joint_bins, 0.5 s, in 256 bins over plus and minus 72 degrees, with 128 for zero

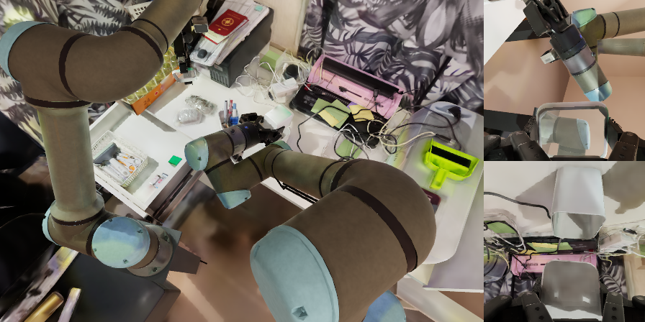R joints 136 -65 117 -160 -154 68, 457 12 171, 73 -53 -42, 56 83 -6, 58. L joints 86 -53 58 -29 -117 -99, 464 286 299, -85 -40 -34, -32 -13 94, 75. Camera -13 -1 881, 41 10 -91, 25 -97 0

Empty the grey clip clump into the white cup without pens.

128 134 128 123 129 129 53 128 128 128 128 128 128 100
